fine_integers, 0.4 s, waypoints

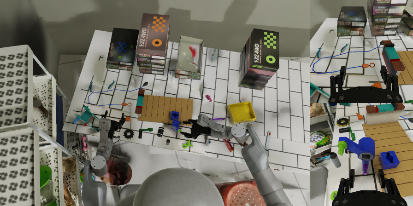R 421 -103 68, 23 85 -47, 96 -26 0, 46. L 459 229 125, 96 -13 -27, -13 -99 0, 69. Camera 68 54 1236, 38 -1 -93, 2 -100 2
42115,-10277,6800,-18011,-13736,-10727,4646,45914,22919,12537,24325,-1596,18511,6940

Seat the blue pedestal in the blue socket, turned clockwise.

43082,-6520,6077,-17706,-14001,-10544,4584,45914,22919,12537,24325,-1596,18511,6940
